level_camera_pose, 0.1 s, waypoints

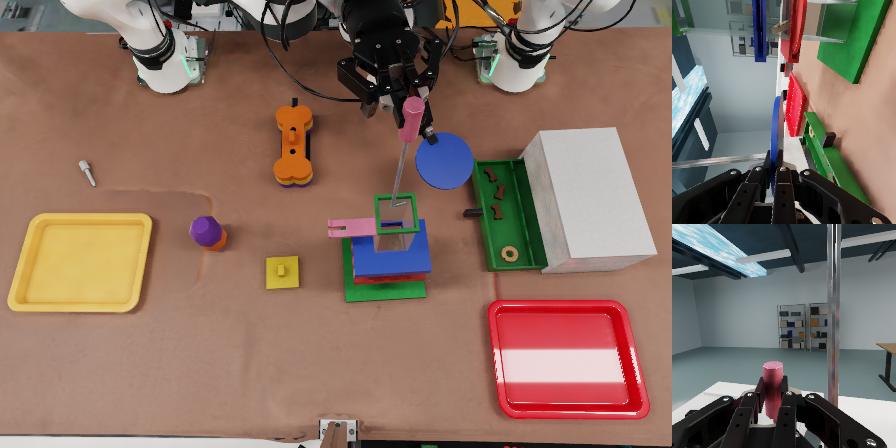R 76 403 289, 25 2 -97, -97 2 -25, 22. L 208 853 536, 48 21 -85, -9 98 19, 8. Camera 1039, -2 93 35, 100 2 0
R519601322525502403403502475022 L552713384548521415491598519008

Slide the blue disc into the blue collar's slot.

R519601322524502403403501476000 L530710378516507402498600507000
